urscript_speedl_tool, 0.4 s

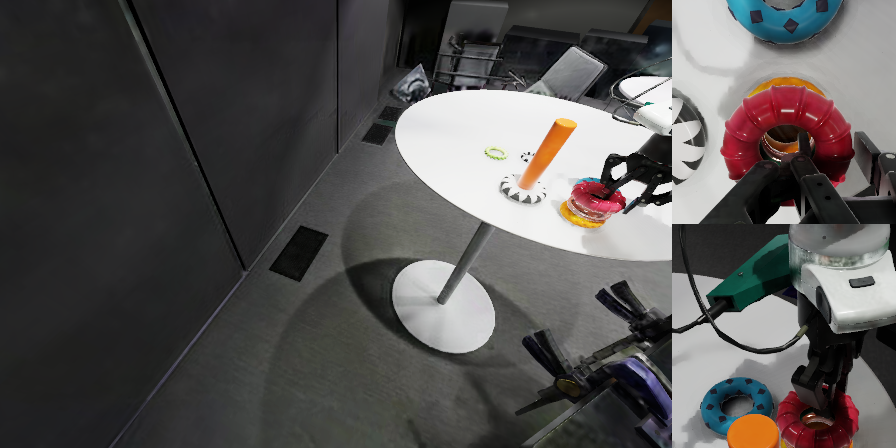R 603 386 423, 0 100 0, 68 0 -74, 38. Camera 452, 0 73 68, 100 0 0

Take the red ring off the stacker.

speedl(in_tool([0.024, 0.009, -0.054, 0.00, 0.00, 0.00]), a=5)
rq_move(255)
